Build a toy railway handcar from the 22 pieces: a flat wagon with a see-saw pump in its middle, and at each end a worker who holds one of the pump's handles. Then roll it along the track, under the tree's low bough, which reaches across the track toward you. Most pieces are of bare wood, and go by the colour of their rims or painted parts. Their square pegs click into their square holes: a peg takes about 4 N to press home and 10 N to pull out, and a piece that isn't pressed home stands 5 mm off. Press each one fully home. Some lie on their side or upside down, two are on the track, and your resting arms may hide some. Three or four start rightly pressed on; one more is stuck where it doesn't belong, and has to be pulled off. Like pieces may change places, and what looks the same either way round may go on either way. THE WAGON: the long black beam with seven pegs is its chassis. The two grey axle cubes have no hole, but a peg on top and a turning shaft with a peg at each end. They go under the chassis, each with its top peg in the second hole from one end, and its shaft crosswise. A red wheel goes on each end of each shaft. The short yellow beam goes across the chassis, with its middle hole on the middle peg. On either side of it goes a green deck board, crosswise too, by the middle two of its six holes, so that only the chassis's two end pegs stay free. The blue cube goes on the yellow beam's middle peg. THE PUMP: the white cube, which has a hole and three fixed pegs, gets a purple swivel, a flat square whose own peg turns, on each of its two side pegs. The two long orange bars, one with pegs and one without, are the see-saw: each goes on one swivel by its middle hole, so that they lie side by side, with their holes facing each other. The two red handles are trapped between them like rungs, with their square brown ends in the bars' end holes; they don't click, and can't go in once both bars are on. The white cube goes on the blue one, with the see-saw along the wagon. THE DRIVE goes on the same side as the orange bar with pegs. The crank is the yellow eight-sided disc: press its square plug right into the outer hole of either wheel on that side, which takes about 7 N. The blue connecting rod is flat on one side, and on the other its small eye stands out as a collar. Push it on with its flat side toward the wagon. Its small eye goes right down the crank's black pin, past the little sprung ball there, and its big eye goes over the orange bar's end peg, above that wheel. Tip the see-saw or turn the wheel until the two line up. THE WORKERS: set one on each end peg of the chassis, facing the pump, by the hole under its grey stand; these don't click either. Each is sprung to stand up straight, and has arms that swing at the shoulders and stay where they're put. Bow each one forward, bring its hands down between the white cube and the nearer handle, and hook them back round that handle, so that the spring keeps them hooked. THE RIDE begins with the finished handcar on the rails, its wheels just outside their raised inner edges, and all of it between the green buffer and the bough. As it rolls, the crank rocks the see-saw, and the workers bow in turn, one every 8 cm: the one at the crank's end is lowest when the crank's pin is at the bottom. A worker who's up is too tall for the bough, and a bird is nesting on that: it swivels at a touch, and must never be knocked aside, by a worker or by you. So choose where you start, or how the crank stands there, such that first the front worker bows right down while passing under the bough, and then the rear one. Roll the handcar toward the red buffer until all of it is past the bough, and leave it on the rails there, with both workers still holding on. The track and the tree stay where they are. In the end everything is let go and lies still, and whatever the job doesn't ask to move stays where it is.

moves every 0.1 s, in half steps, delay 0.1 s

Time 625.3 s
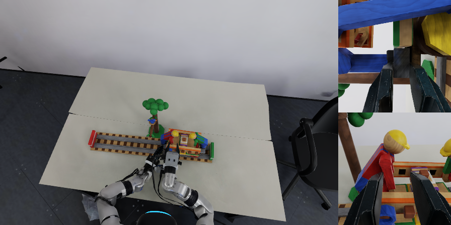C560 R507719338514510598599503485029e539733273 L494748346553501585500600499016e441724284

R510514463488466497500e551510465
R532516455488458497500e579506446
R539514446488458499500
R532508453492468499500
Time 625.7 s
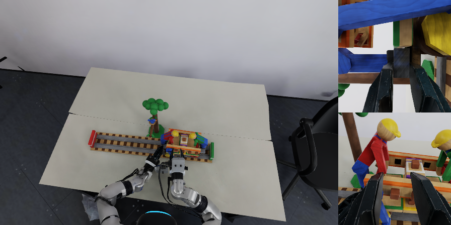C560 R514721330498515599600499502029e549733265 L494748346553501585500600499016e441724284

R527506451492468503500
R535510446490468503500
R545512445490470501500
R539504446492468503500
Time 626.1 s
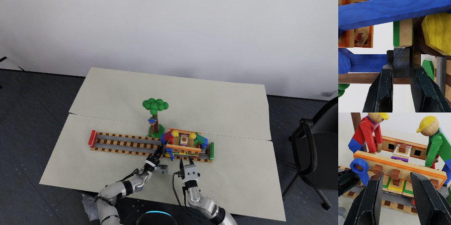C560 R522723321482521596598497519029e562728252 L494748346553501585500600499016e441724284

R539502450494470505500
R540500454496474504500
R527492469500480504500
R524492476500484502500
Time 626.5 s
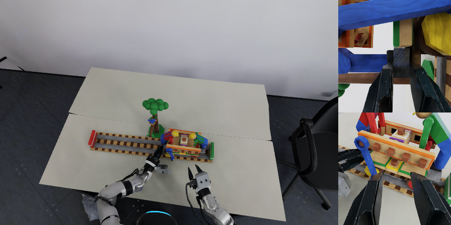C560 R528724314468525592595500533029e569722238 L494748346553501585500600499016e441724284

R526498479498486500500
R526506479496488498500
R523504484498490498500
R519506486496492498500
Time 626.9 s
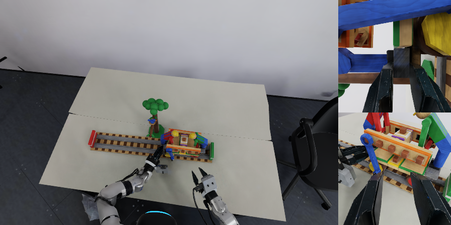C560 R531723310460524588591501541029e570718231 L494748346553501585500600499016e441724284

R519508486496492498500e502480478
R519510486494492499500
R519510486494494499500
R517508488496496500500
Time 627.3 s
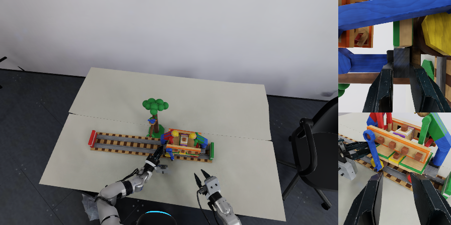C560 R533723309456525586589500545029e570716228 L494748346553501585500600499016e441724284

R511510491
R510510495
R508510495
R508512495494502501500
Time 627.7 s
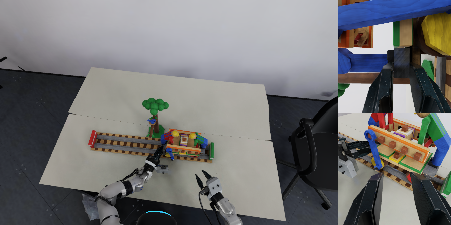C560 R534723308454525585588500547029e570715227 L494748346553501585500600499016e441724284

R506512495494502501500
R506512495494500503500
R506514495494500503500
R506514495494500501500
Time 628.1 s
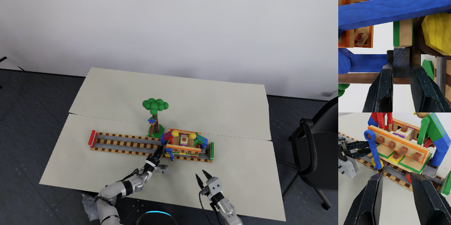C560 R535723308454525585588500547029e570715227 L494748346553501585500600499016e441724284

R506512495494502501500
R503514494494502501500
R503514494494502501500
R506514495494502501500
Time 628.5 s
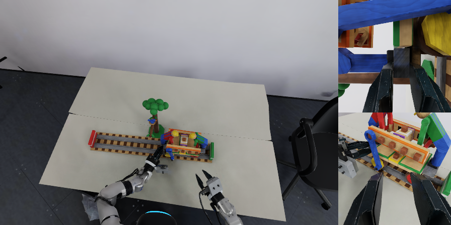C560 R534723308454525585588499548029e570715227 L494748346553501585500600499016e441724284

R506514495492502503500
R506514495492502503500
R506514495492502503500 L500506502
R508514495494502501500 L500514500
R506514495494502501500 L486512501
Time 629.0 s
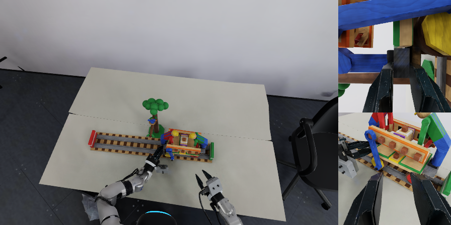C560 R534723308454525585588499547029e570715227 L494748346553500585501600500016e441724284

R506510497 L472512503
R504508498 L464512503
R504508498 L466512503
R504508498 L470512503
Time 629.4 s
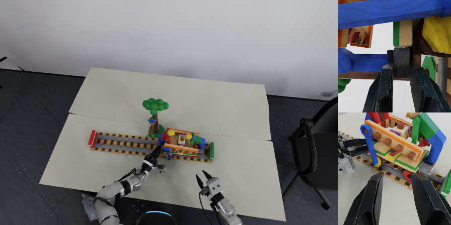C560 R535723308455526585588500547029e570715227 L491748347554498584501600501016e439723283

R504508498 L478512502
R504508498 L480512502
R504508498 L478512502
R504508498 L474512503
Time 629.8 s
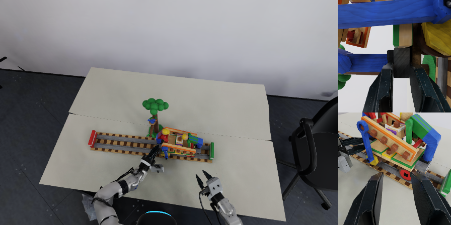C560 R535724308455526585588500547029e570715227 L489748347554498584501600501016e438723282

R502504498 L474512503
L478512502
L484512502
L488512501
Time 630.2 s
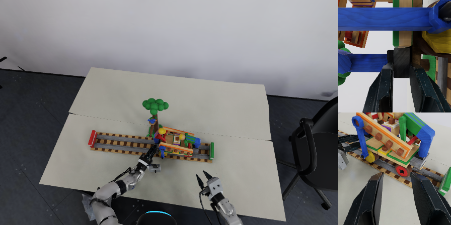C560 R535724308455527585589500546030e570715227 L486748347554498584501600501016e436722282

L492512501
L492512501
L492512501
L492512501
L492512501
L492510501
L492510501
L494510501
L494510501
L492510501
L492510501
L470510503498492502500
L448510505498488502500
L430510507498484502500
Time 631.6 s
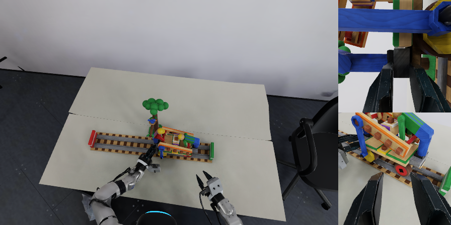C560 R535724307455527585589500546030e570715226 L482748348552498585502600502016e435722281

L429510509496482502500
L432510507496484500500
L430510507496484500500
L428510507496484502500
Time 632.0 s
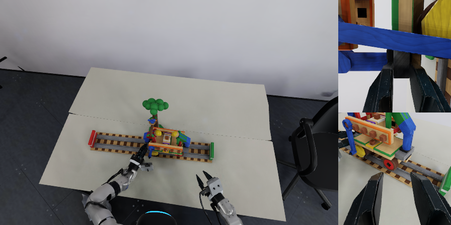C560 R535724307455527585589500546030e570715226 L472748349545497589502600502016e431721279

L430510507494484503500
L431510509494484503500
L427510509496482502500
L427510509496482502500
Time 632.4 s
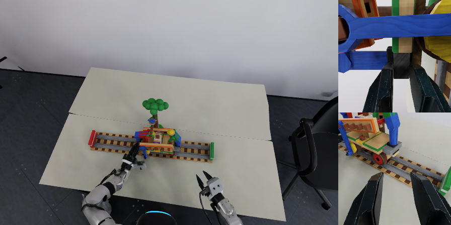C560 R535724307455527585589500546030e570715226 L460748350538498593502600501016e428719277

L425510509496482502500
L422510508496482502500
L424510507496482502500
L426510505496484502500
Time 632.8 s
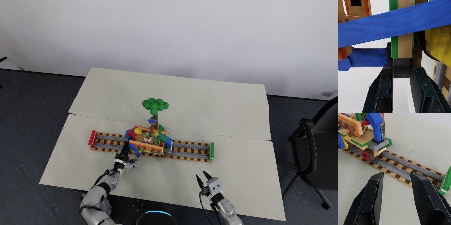C560 R535724307455527585589500546030e570715226 L449748352529498596502600501016e426719276

L428510505496484502500
L426510505496484502500
L426510505496484502500
L426510505496484502500
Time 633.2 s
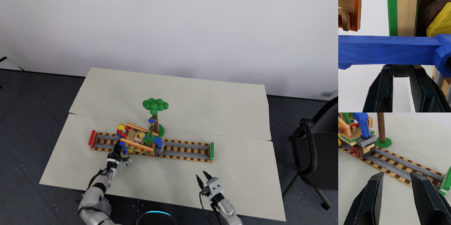C560 R535724307455527585589500546030e570715226 L437748354521498598502600502016e426719275

L426510505496484502500
L434512504496484500500
L442512504496486500500
L454512500496490500500
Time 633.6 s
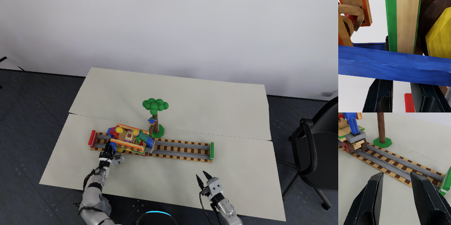C560 R535724307455527585589501546030e570715226 L426748355512498599502600502016e427720275

L470512499496494502500
L476512498494496503500
L480512500494496503500
L478514500494494503500
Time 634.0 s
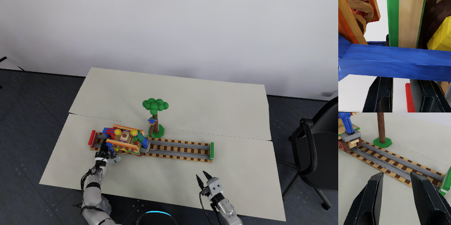C560 R535724307455527585589501546030e570715226 L422748356510497599502600502016e428721276

L478514500494494503500
L480514498494494503500
L478512498494494503500
L480512498494496503500
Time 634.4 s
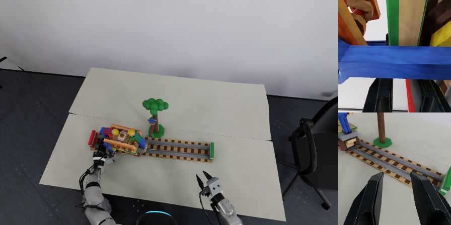C560 R535724307455527585589501546030e570715226 L418748356506497600502600503016e430722277

L488514497494498503500
L492514497494498503500
L496514496494500505500
L500514498494500503500
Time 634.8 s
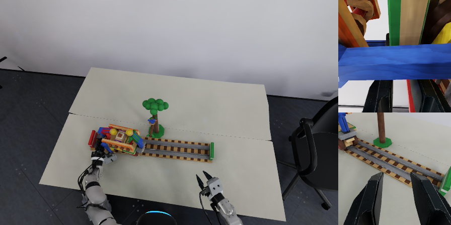C560 R535724307455527585589501546030e570715226 L417748356505497600502600503016e432723278

L502514498494500503500
L502514498494500503500
L502514498494500503500
L502514498494502503500
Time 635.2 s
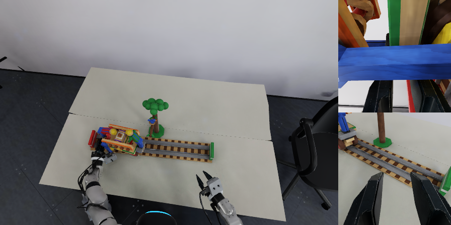C560 R535724307455527585589501546030e570715226 L417748356505497600502600503016e433724278

L502514498494502503500
L502514498494502503500
L502514498494502505500
L502514498494502505500
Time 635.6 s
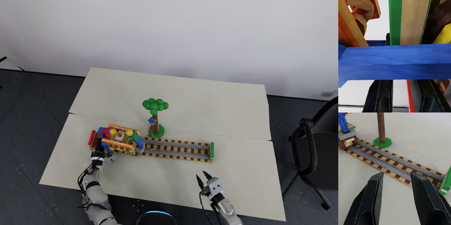C560 R535724307455527585589501546030e570715226 L417748356505497600503600502016e433724278

L502514498494500503500e493500495
L502516496494500503500
L502518496494500503500
L504518496494502505500
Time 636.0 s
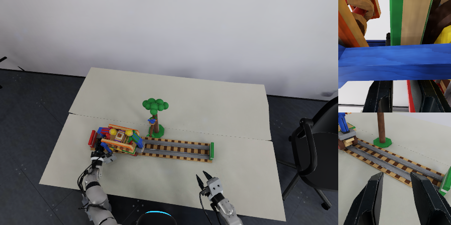C560 R535724307455527585589501546030e570715226 L416748356504497600503600503016e433724278

L504518496494502505500
L504518496494502505500
L504518496494502503500
L504518498494502503500
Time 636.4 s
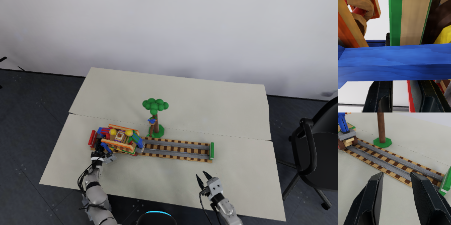C560 R535724307455527585589501546030e570715226 L416748356504497600502600503016e433724278

L504518498494502503500
L504518496494502505500
L504518496494502505500
L504518496492502505500
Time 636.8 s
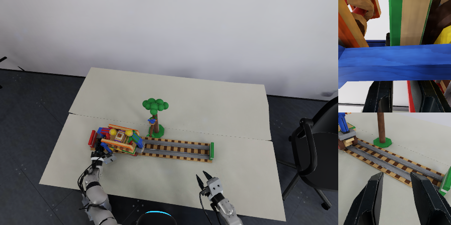C560 R535724307455527585589501546030e570715226 L416748356504497600503600503016e433724279

L504518498492502503500
L504518498492502503500
L504518498492502503500
L504518496494502503500
L504506498496506502500
L502496498500508500500
L504498498500508500514
L502498498502504502508
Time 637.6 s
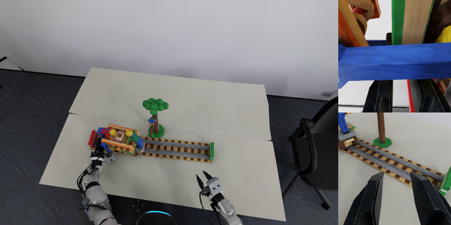C560 R535724307455527585589501546030e570715226 L416748356505498600503600502018e433724278

hold
L502496502
L502496502
L502496502
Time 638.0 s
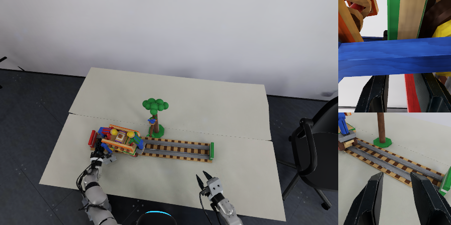C560 R535724307455527585589501546030e570715226 L416749355506499600502600501025e433724278

L502496502
L502498502
L502498504
hold
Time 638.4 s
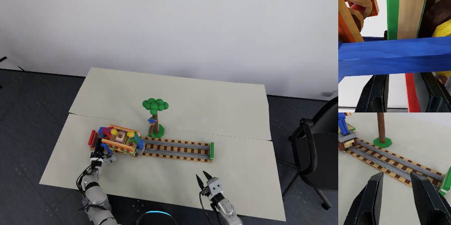C560 R535724307455527585589501546030e570715226 L416748355506498600502600502025e433724278

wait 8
L495498488500504500500
L490498479500508500500
L486496461500514500500
L485494451500516500500
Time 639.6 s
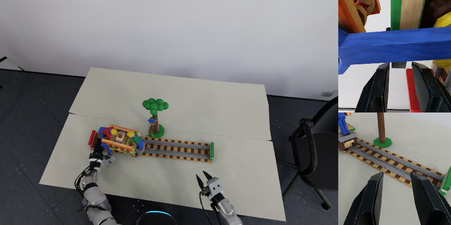C560 R535724307455527585589501546030e570715226 L415748353509498600501600502025e429723276

L488490441500518500506
L496484436500518498506
L508488459496512480540
L516494482491506465539
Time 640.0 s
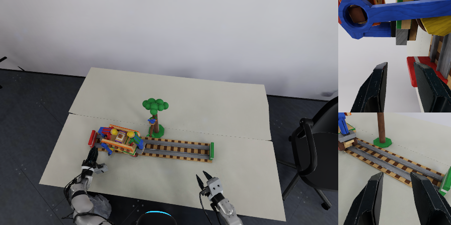C560 R535724307455527585589501546030e570715226 L412746342519500598502600500042e421718268

L521500492486500455525
L519500490484498455507
L527500489483496453500
L531502489485496453500
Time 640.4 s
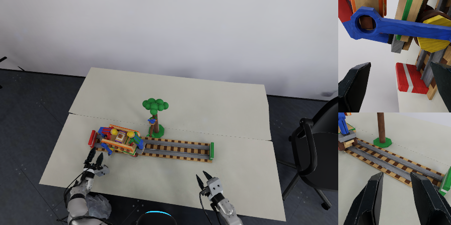C560 R535724307455527585589501546030e570715226 L417748341520505598527596489068e418716265

L535502487485496453500
L539504486483496453500
L541504484484496455500
L545506484484496455500
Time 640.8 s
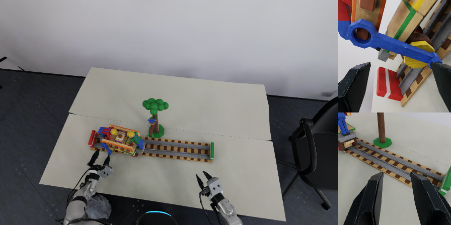C560 R535724307455527585589501546030e570715226 L423750338520510597549585481068e416714262

L547508483483496453500
L547506483483496453500
L547506483484496455500
L547506483484496455500
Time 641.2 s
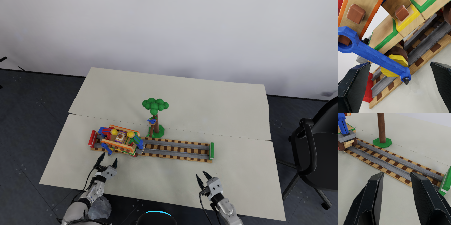C560 R535724307455527585589501546030e570715226 L431752335522515596569567474068e415712261

L549508483482496456500
L549506483482496456500
L551506485482498456500e499514488
L551506487483498453500e501518488
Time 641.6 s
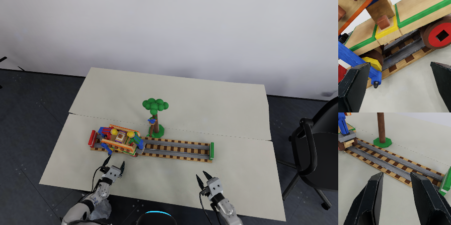C560 R535724307455527585589501546030e570715226 L441754331525521595586541468068e415713260

L552504495485498453500
L549498503488498459500
L536500501489498469500
L527500507492498477500
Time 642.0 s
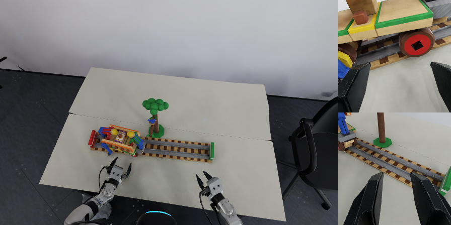C560 R535724307455527585589501546030e570715226 L448756331528524593593517467068e416717260

L523500510494500482500
L519500514496500484500
L511500513497498488500
L513500513497498488500
